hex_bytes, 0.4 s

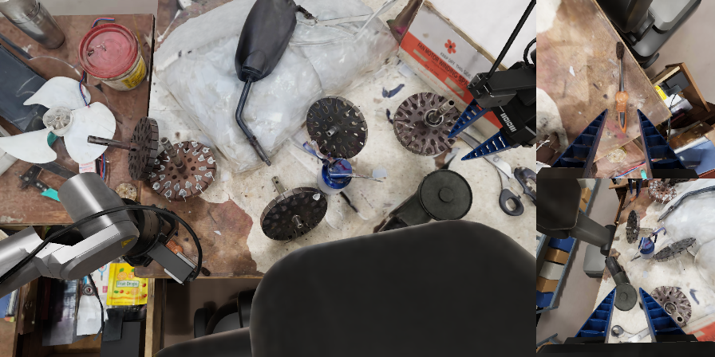R 318 615 181, -44 82 -37, -27 28 92, 41. L -217 838 28, 12 99 -11, -61 -1 -79, 49. Camera 863, 0 98 20, 100 0 0

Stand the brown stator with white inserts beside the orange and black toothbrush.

80080080080080080094D7DD59C4686D268871E823
